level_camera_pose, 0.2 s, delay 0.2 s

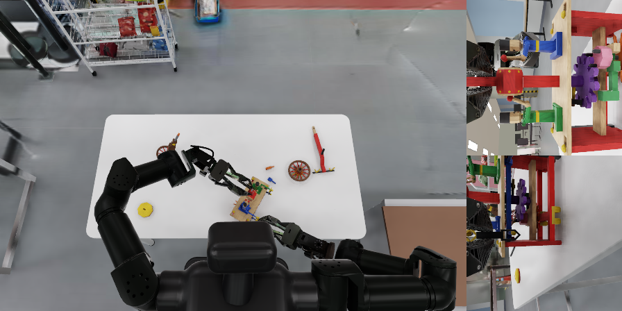R 95 1213 211, -77 45 45, -51 0 -86, 8. L 52 1138 311, 83 25 -49, 51 -1 86, 12. Camera 1346, -1 93 37, 100 1 0
R524803303423545545449500414008 L513785328583525451551499586012

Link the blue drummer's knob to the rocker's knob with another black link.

R522802304423544546449501414000 L513785328583525451551499586000
